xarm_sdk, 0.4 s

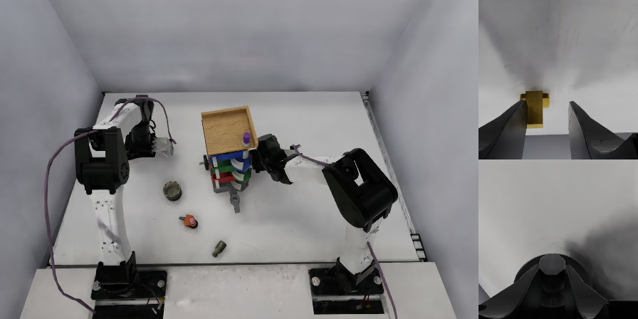R 415 -54 37, 71 13 -70, -68 -14 -72, 16. L 431 381 23, -5 27 -96, -100 -4 4, 29. Camera -109 9 852, 53 -2 -85, -2 -100 1
right.set_servo_cartesian([414.6, -54.4, 37.4, -134.1, -0.4, -79.1])
right.set_gripper_position(148)
left.set_servo_cartesian([431.3, 381.5, 23.0, 177.9, 15.5, -88.3])
left.set_gripper_position(270)

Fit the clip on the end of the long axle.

right.set_servo_cartesian([414.6, -54.6, 37.4, -134.2, -0.5, -79.1])
right.set_gripper_position(0)
left.set_servo_cartesian([439.8, 385.1, 19.1, 180.2, 14.7, -87.7])
left.set_gripper_position(272)
